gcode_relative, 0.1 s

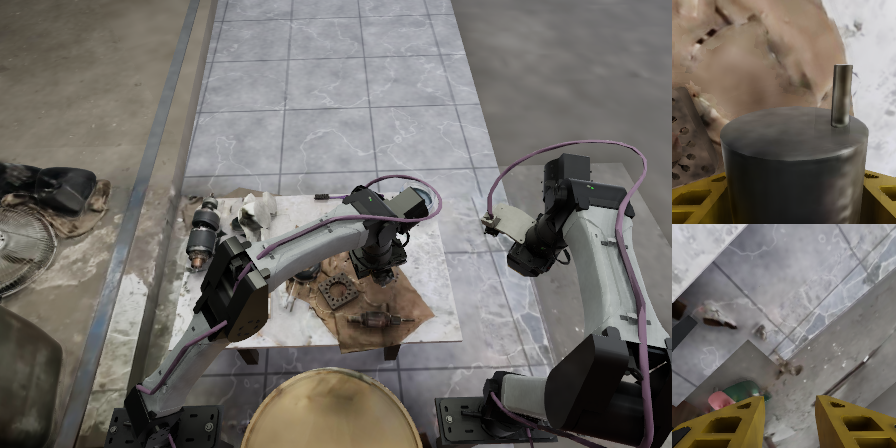R 248 -374 182, 22 -6 -97, 74 -64 21, 25. L 296 -111 81, 18 -10 -98, 27 -95 15, 49. Camera -122 -24 846, 57 0 -82, -3 -100 -2

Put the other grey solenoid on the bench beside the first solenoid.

T1 G91 G1 X0.0 Y0.0 Z0.0 A0.0 B0.0 C0.0 S25.5
T2 G91 G1 X-0.4 Y12.5 Z1.4 A-0.3 B-0.2 C-0.3 S6.0
